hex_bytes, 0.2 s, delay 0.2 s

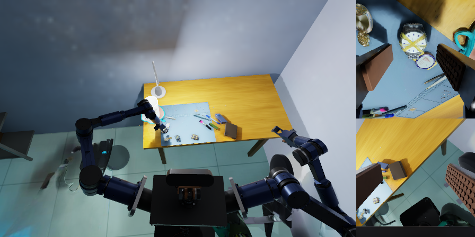R 547 992 456, 1 84 54, 73 36 -58, 75. L -126 1282 651, 17 97 20, -60 -6 80, 54. Camera 1332, -1 87 50, 100 2 0

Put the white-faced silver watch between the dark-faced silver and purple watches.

8008008008008008000008227F887D80080080040F
